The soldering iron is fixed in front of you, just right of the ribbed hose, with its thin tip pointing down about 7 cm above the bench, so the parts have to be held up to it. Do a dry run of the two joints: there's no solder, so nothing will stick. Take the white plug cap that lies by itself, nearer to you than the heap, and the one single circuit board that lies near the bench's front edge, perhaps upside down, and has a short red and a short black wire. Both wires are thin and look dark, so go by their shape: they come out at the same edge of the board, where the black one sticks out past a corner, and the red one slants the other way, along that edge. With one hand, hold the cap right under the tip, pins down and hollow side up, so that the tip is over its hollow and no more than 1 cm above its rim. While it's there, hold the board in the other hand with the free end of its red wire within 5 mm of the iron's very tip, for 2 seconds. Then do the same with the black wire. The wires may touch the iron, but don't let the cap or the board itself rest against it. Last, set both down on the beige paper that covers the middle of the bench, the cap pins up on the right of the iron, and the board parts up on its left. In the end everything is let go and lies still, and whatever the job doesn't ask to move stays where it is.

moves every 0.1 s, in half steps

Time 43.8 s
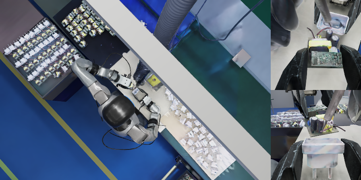C585 R496867279426493567567502574043e522845213 L490862285565571472460500409035e425798305

R493496504
R494498503
R496498504
R496498504
R497498503
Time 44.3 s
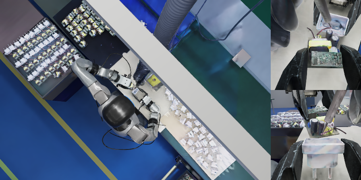C585 R496867279426493567567502574043e522845214 L490862285565571471460500409035e425799305

hold
hold
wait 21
L489498492500508500490
L480496486500516500490
L476496482499518501490
